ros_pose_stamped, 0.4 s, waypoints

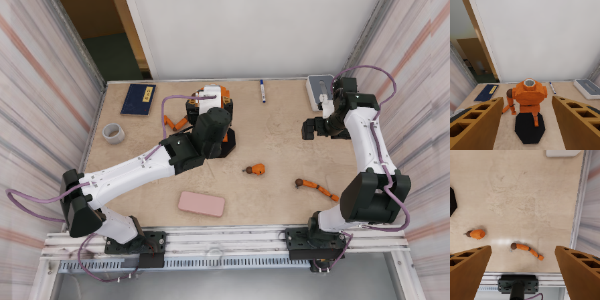R 300 -334 202, 26 0 -97, 0 -100 0, 93. L 319 36 365, 99 0 -17, 0 -100 -1, 71. Camera -171 4 939, 50 -1 -87, -2 -100 0
right_pose: {position: {x: 0.2998, y: -0.3341, z: 0.2017}, orientation: {x: 0.991, y: -0.001, z: 0.131, w: 0.002}}
right_gripper: {position: 0.0932}
left_pose: {position: {x: 0.3194, y: 0.0364, z: 0.3650}, orientation: {x: -0.765, y: 0.003, z: -0.644, w: 0.003}}
left_gripper: {position: 0.0710}

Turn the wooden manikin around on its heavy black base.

right_pose: {position: {x: 0.2702, y: -0.3443, z: 0.1721}, orientation: {x: 0.977, y: 0.138, z: 0.159, w: -0.024}}
left_pose: {position: {x: 0.3547, y: 0.0283, z: 0.3558}, orientation: {x: -0.762, y: -0.006, z: -0.648, w: -0.005}}
left_gripper: {position: 0.0699}
